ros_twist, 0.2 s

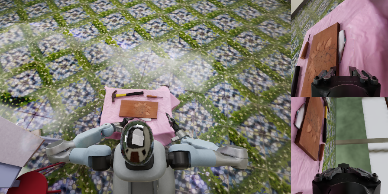R 393 -205 155, 89 45 -10, 11 0 99, 0. L 375 85 38, 48 -61 -63, -77 5 -63, 33. Camera -109 -38 1377, 48 1 -88, -1 -100 -1

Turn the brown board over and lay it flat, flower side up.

right_twist: {linear: {x: 0.000, y: 0.000, z: 0.000}, angular: {x: 0.00, y: 0.00, z: 0.00}}
right_gripper: {position: 0.000}
left_twist: {linear: {x: -0.002, y: 0.002, z: 0.008}, angular: {x: -0.01, y: 0.02, z: 0.00}}
left_gripper: {position: 0.034}
